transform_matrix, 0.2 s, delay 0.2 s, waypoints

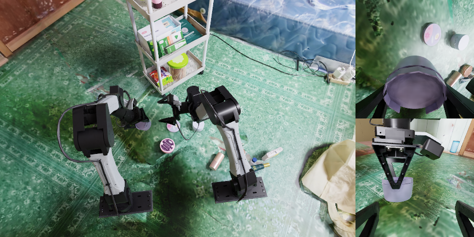R 399 59 205, 2 99 -12, 100 -1 9, 98. L 361 160 182, 5 -45 -89, 10 -89 45, 70. Camera -114 14 1070, 47 -3 -88, -11 -99 -2
right matrix: -0.092 0.996 0.023 0.399 0.122 -0.012 0.992 0.059 0.988 0.094 -0.120 0.205; gripper: 0.098
left matrix: 0.994 0.102 0.047 0.361 0.112 -0.887 -0.448 0.160 -0.004 0.451 -0.893 0.182; gripper: 0.070

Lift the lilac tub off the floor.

right matrix: -0.091 0.995 -0.031 0.391 0.105 0.040 0.994 0.060 0.990 0.087 -0.108 0.189
left matrix: 0.995 0.017 0.102 0.382 0.064 -0.877 -0.477 0.149 0.081 0.481 -0.873 0.195; gripper: 0.030
